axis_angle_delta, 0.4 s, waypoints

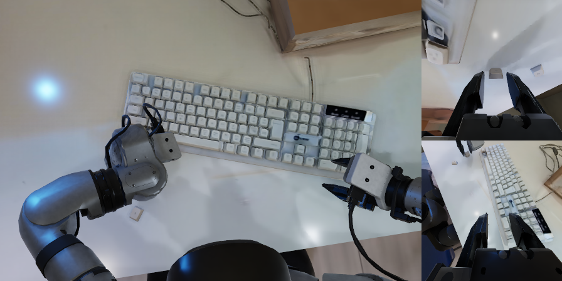R 168 -191 92, 39 64 -66, 85 -52 0, 36. L 232 160 16, -9 26 -96, -98 -22 3, 37. Camera 114 18 945, 16 -2 -99, -15 -99 0

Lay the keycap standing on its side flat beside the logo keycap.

right position: 0.0 0.0 0.0; rotation: 0.16 -0.67 0.72 0.1; gripper: 3.7
left position: -0.1 0.0 0.0; rotation: 0.01 -0.05 1.00 0.5; gripper: 1.0
